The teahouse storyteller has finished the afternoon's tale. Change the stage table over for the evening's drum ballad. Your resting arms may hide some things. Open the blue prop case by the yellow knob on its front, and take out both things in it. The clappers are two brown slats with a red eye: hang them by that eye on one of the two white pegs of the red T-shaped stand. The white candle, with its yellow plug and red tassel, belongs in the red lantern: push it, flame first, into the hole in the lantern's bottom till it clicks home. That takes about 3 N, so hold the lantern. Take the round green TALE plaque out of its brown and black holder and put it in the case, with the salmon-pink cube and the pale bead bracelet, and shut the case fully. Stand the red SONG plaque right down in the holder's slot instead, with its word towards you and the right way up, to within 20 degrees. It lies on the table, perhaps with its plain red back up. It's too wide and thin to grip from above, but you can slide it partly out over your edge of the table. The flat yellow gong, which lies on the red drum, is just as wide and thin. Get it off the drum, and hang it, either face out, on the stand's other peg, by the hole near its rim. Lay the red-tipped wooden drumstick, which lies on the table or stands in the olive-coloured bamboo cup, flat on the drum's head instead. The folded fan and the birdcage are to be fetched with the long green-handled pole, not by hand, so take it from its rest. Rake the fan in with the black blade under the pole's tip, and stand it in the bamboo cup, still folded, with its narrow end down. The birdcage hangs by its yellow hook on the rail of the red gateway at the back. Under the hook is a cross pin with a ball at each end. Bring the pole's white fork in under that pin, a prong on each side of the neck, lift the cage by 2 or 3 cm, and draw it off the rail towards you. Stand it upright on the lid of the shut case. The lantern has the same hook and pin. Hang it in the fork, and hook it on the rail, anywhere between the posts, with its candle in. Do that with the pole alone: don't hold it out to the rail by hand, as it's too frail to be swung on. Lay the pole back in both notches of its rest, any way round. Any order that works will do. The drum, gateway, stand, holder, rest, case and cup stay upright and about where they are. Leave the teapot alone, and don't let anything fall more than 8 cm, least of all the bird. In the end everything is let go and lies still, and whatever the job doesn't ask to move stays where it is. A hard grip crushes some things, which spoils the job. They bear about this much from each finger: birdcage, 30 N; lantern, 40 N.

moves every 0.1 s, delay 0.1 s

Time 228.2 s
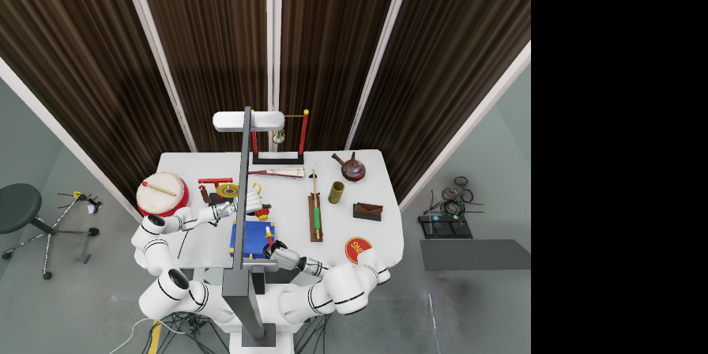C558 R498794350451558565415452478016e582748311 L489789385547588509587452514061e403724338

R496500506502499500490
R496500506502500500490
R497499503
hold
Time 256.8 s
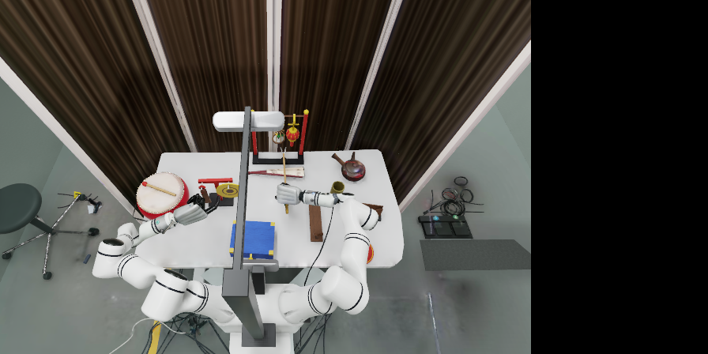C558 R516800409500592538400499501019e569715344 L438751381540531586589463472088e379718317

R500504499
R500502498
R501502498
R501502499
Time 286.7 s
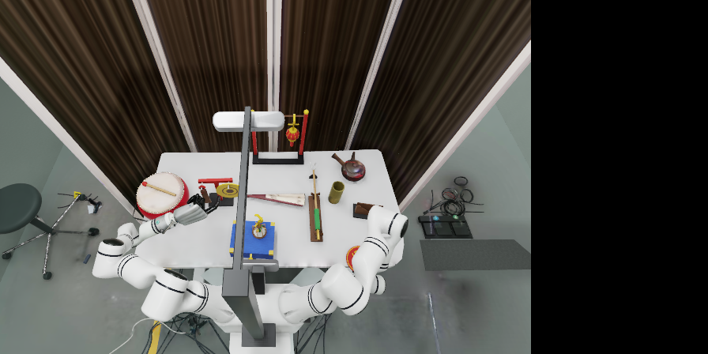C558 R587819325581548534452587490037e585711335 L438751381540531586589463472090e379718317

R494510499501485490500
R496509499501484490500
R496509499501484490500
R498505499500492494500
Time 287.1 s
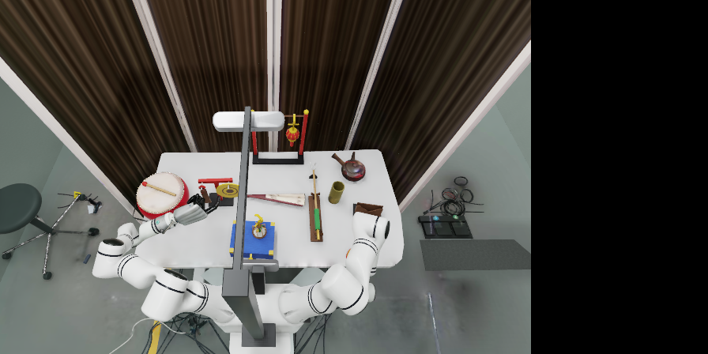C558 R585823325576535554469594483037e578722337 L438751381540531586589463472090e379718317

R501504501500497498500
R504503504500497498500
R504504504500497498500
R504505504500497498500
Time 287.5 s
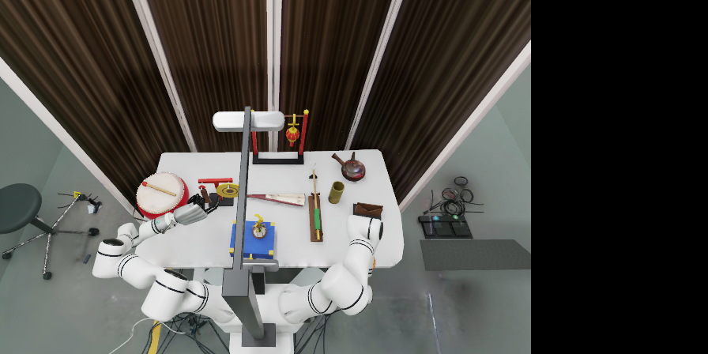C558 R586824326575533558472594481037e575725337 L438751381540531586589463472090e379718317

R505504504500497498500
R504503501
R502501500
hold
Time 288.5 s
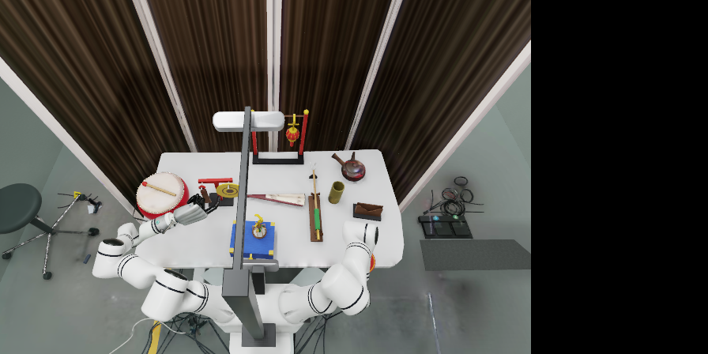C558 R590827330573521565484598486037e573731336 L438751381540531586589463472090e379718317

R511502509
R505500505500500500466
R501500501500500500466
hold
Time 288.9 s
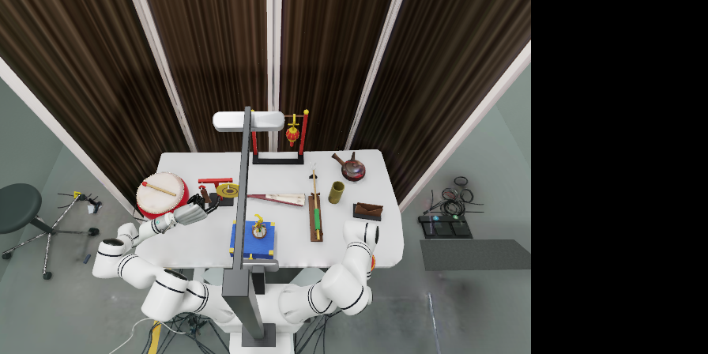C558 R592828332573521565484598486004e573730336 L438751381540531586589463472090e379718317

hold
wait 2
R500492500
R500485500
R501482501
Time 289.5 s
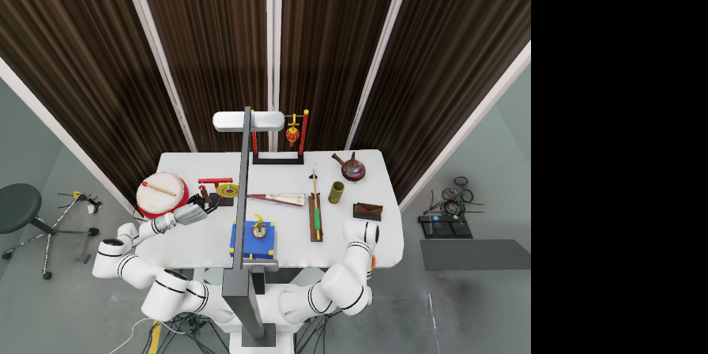C558 R592825332573521565484598486004e573729336 L438751381540531586589463472090e379718317

R501481502
R500489501
R500496502
hold
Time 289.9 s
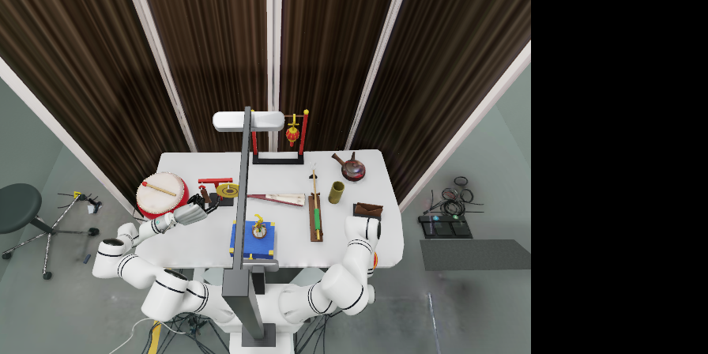C558 R593820332573521565485598486004e575725338 L438751381540531586589463472090e379718317

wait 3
R501495502503507505500
R503491504505513509500
R504488506507515510500
R504488506507515510500
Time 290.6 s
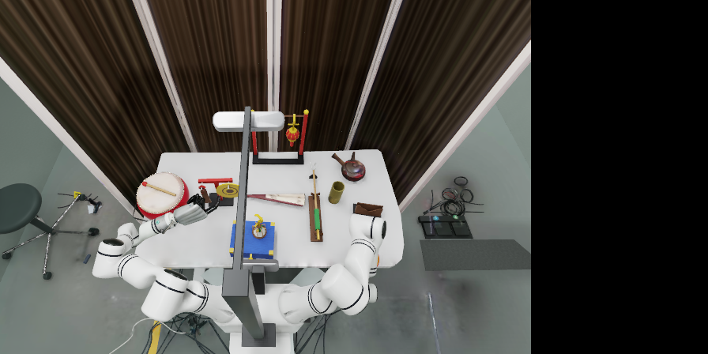C558 R594817333580525555473596496004e579721337 L438751381540531586589463472090e379718317

R504488505507514510500
R504488506507514510500
R504488505507515511500
R503488506507515511500
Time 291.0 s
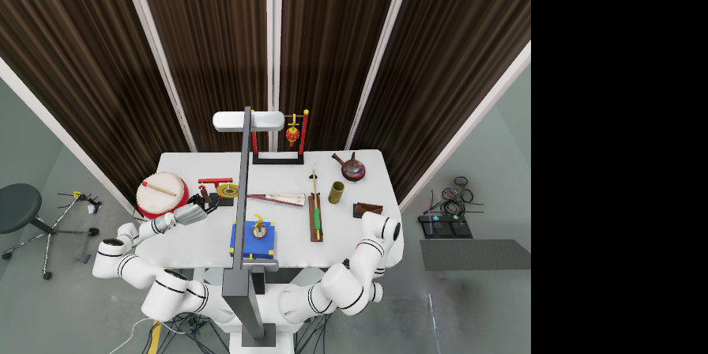C558 R595813335585533540459590512004e586715334 L438751381540531586589463472090e379718317

R504488506507515510500
R504488507507515510500
R504488508507515510500
R504488509507514510500
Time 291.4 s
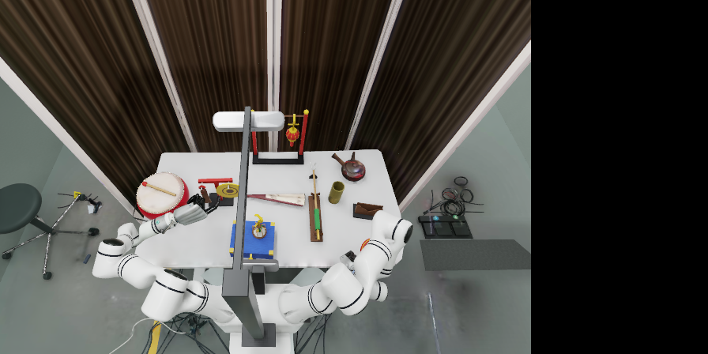C558 R596808338587544524451581531004e591708330 L438751381540531586589463472090e379718317

R504488510507514510500
R504488512507514510500
R504488514507514510500
R504488515507515510500
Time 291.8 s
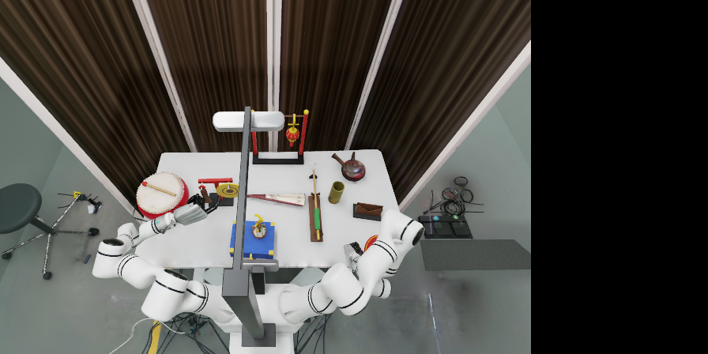C558 R598803342583555510448569549004e594701327 L438751381540531586589463472090e379718317

R504488518507515510500
R505488520507514509500
R505487523507514509500
R505487526507515510500
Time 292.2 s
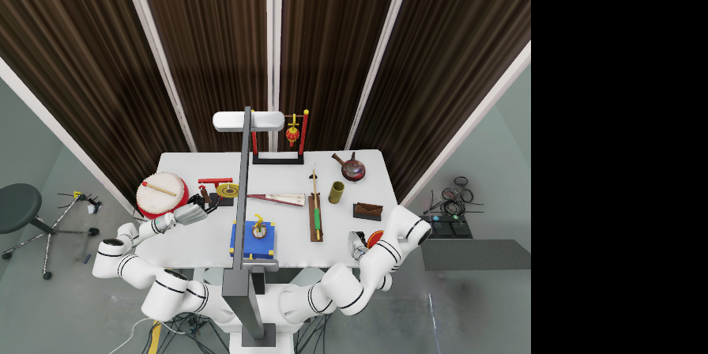C558 R599799349574567498451556567004e595694326 L438751381540531586589463472090e379718317

R505486530507514509500
R506486531507514509500
R505486533507514510500
R505486535507514509500
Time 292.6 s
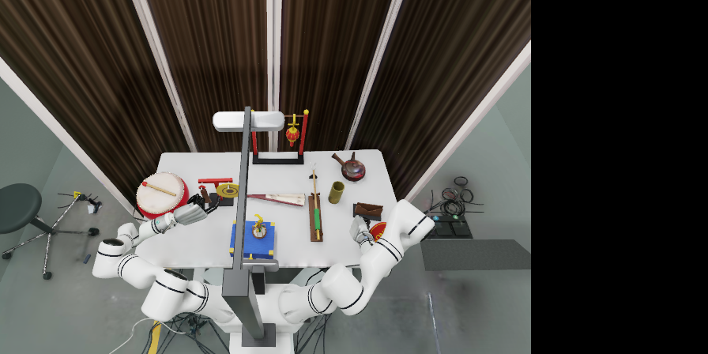C558 R601794361561578490460542582004e593687326 L438751381540531586589463472090e379718317

R503491523504508505500
R502493522504508505500
R503492528505512508500
R503491526505508506500
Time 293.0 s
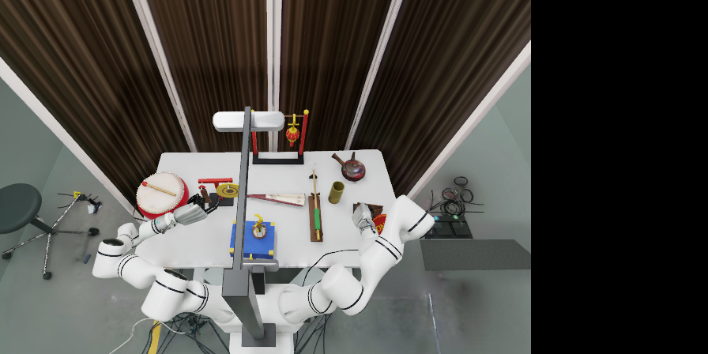C558 R603790372551585487470532590004e591682326 L438751381540531586589463472090e379718317

R503491525505508506500
R503492529505512508500
R502491526505509506500
R501492524504509507500
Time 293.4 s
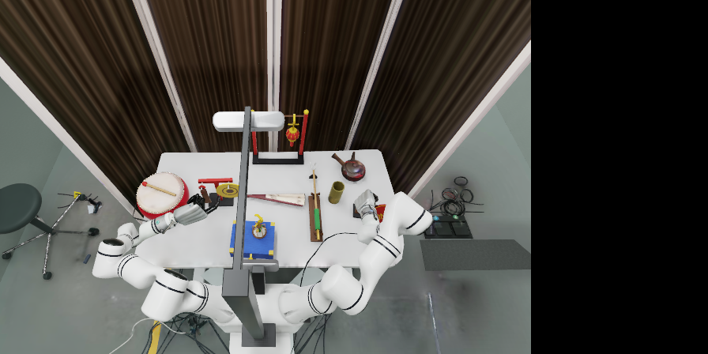C558 R604787383542590487479523595004e589680328 L438751381540531586589463472090e379718317

R503491529505512509500
R502490526505509506500
R501492524504509506500
R501493529505512509500
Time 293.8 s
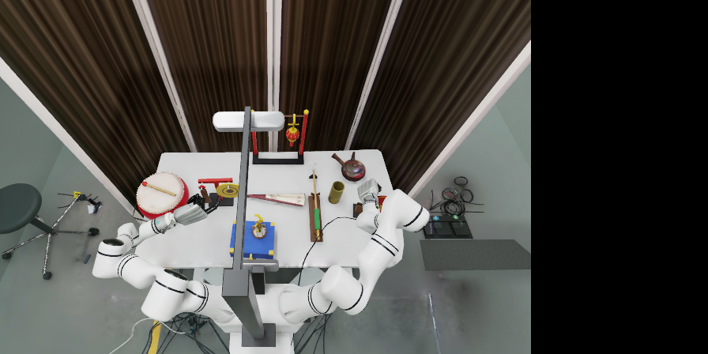C558 R605784392530594486492517598004e587679329 L438751381540531586589463472090e379718317

R500492526505508506500
R500495520503507505500
R500496519503508507500
R500494520504507506500
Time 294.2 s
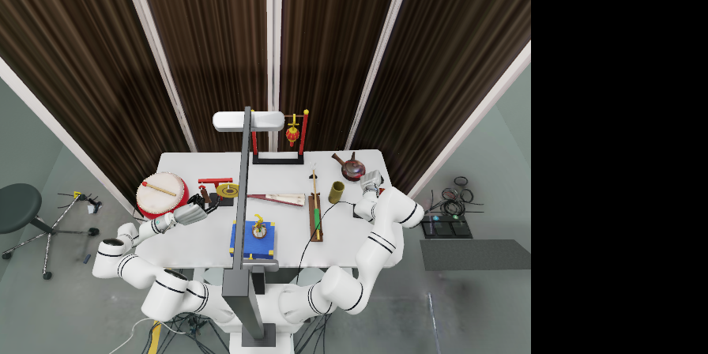C558 R607781402520597490503510599004e584679332 L438751381540531586589463472090e379718317

R499497515502506504500
R498499510501504503500
R499503506501502502500
R500506504501502502500
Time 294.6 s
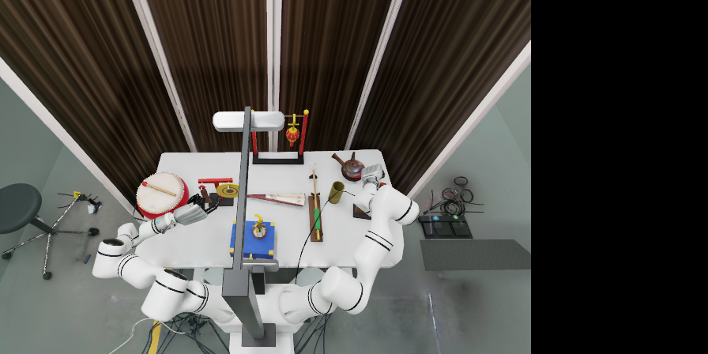C558 R607780407515598491509507599004e582680333 L438751381540531586589463472090e379718317

R500508504
R500507504501502502500
R499507504
R499507504501502501500
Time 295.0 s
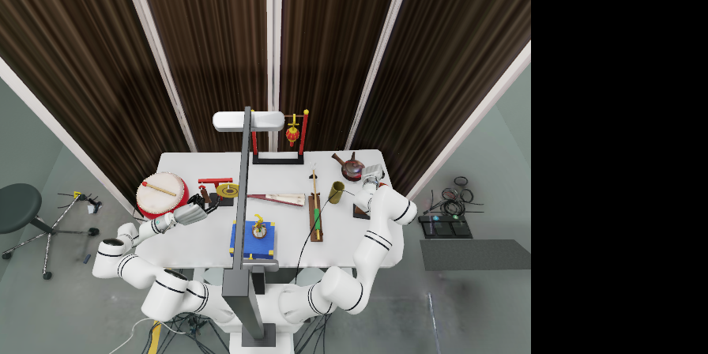C558 R607782409514599492511507599004e582682334 L438751381540531586589463472090e379718317

R499506503
R499503501
hold
hold
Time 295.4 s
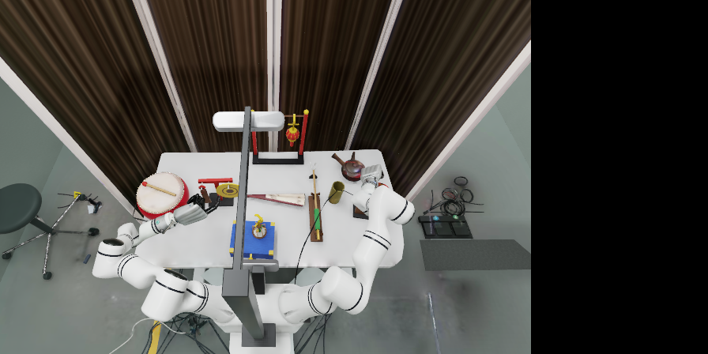C558 R607784409513599492512506599004e582685335 L438751381540531586589463472090e379718317

hold
R500507499500501501500
R500513497499500501500
R499517495498500501500
R498517496498500500500
R499514499
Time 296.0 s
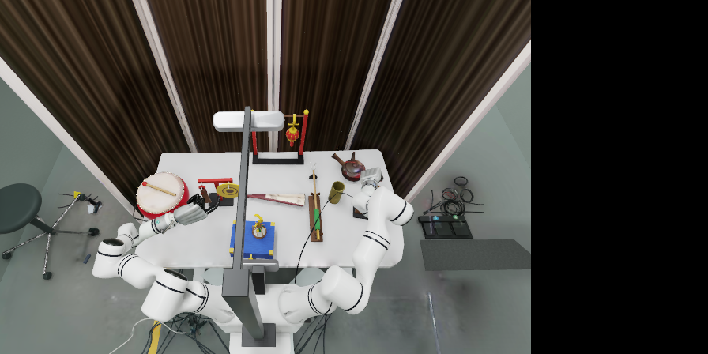C558 R606789408512599491512508599004e582688336 L438751381540531586589463472090e379718317

R501511502
R501511501
R499513497
R499512496
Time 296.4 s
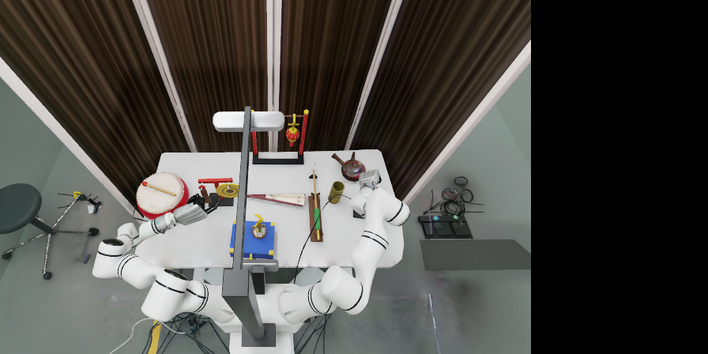C558 R607794408512599490513508599004e582692337 L438751381540531586589463472090e379718317

R499509497
R499507498
R499508498
R499508498
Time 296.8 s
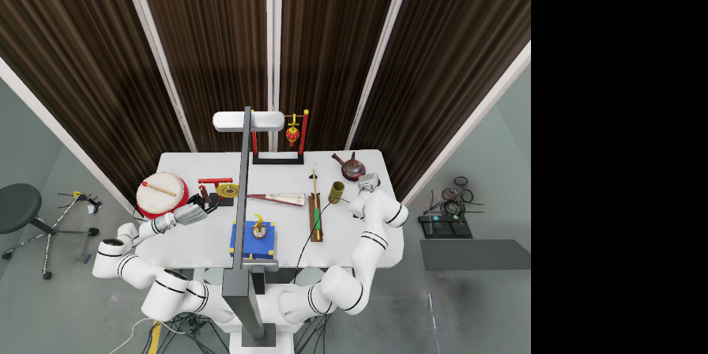C558 R606797407512599490513508599004e582695338 L438751381540531586589463472090e379718317

R499508498
R499505499
R499503499500500500540
R499501500500500500540
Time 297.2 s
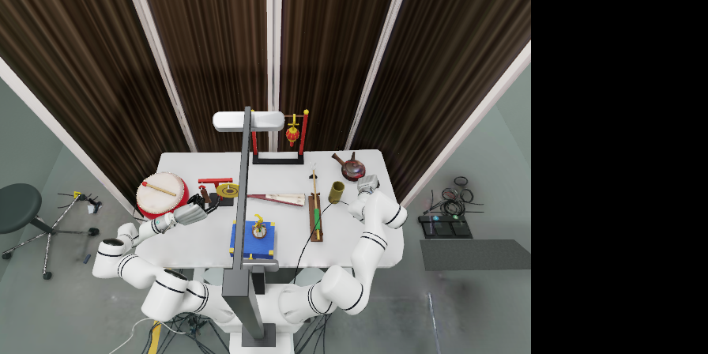C558 R606799406513599490513508599015e582696338 L438751381540531586589463472090e379718317

R499501500500500500521
R500500500500500500505
hold
hold
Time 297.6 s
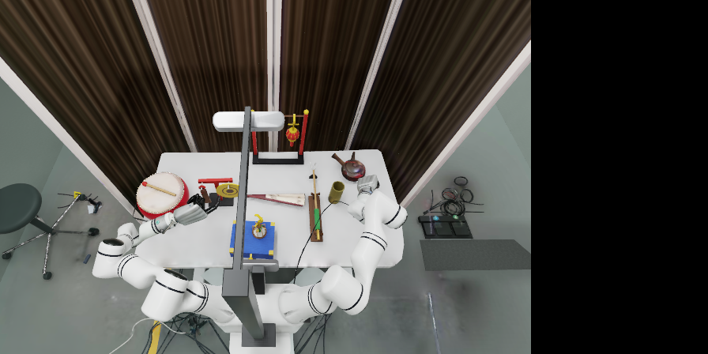C558 R606799406513599490513508599032e582694338 L438751381540531586589463472090e379718317

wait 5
R495484502
R491467504
R481467508501499505517
R474478506501499509517
R471486504500499510509
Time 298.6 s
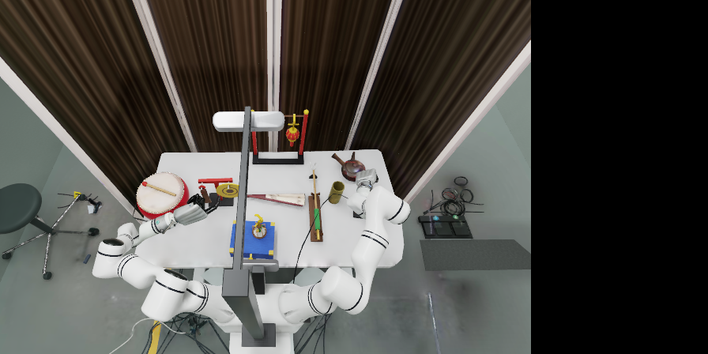C558 R599789408506599490511509599045e581686337 L438751381540531586589463472090e379718317

R469487505501499510518
R467488505501499510518
R465490504500498511510
R478493503500499507500
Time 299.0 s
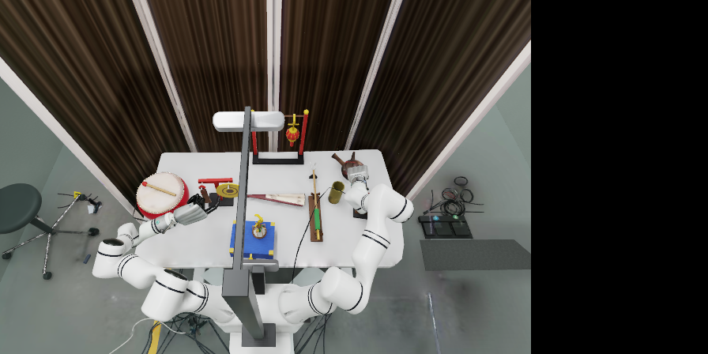C558 R585784410491599491508510599059e580681335 L438751381540531586589463472090e379718317

R478496503501499507509
R469497504501499510509
R464497504500498510506
R478497503500499506500
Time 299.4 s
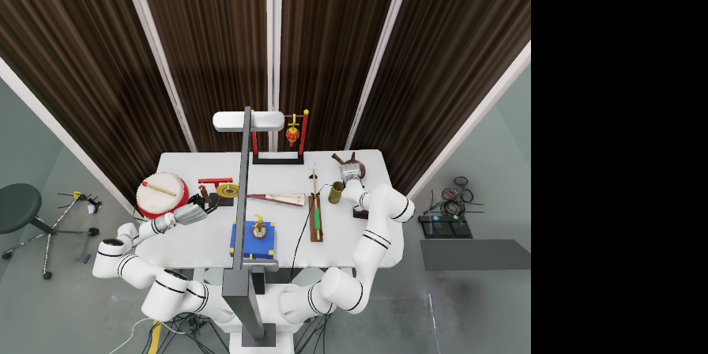C558 R574782412479597492506509599065e580680335 L438751381540531586589463472090e379718317

R477502503500499507500
R470507504500499510500
R463510504500498511500
R477507501500499506500
